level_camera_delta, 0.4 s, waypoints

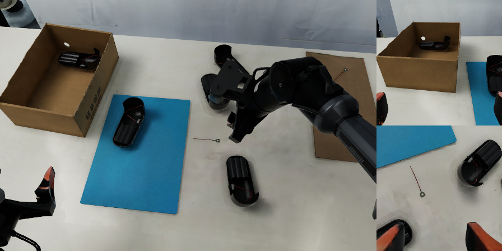R 110 554 370, -22 92 34, 49 -20 85, 61. L -319 552 228, 3 24 97, 100 4 -4, 100. Camera 722, 0 85 52, 100 0 0

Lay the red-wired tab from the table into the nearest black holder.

R462569517480467490494
